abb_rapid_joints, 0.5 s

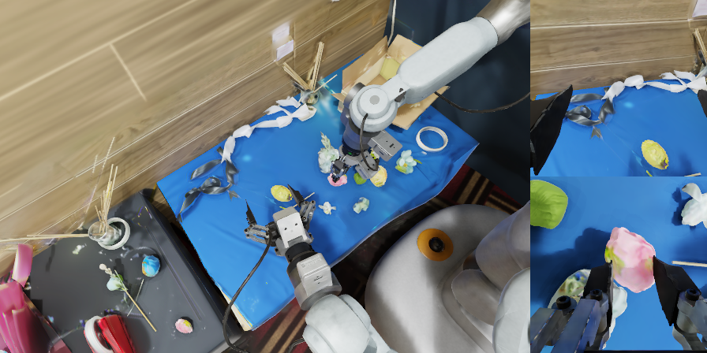R joints -148 -81 99 89 -8 15 -60, 411 105 60, 2 14 -99, -11 98 13, 29. L joints 102 -56 -72 -134 -47 27 17, 421 341 277, 93 -24 -27, -25 -97 -1, 92. Camera 192 471 897, 38 -22 -90, -61 -79 -6
T_ROB_R: MoveAbsJ [-148.2,-81.0,99.4,88.6,-8.2,15.2,-60.1], vmax, fine, tool0;
T_ROB_R: g_MoveTo 29.1;
T_ROB_L: MoveAbsJ [101.9,-55.8,-71.7,-133.6,-47.4,27.4,16.6], vmax, fine, tool0;
T_ROB_L: g_MoveTo 92.2;

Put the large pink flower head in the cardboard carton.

T_ROB_R: MoveAbsJ [-147.1,-79.9,102.2,90.0,-7.2,15.5,-62.9], vmax, fine, tool0;
T_ROB_R: g_MoveTo 0.0;
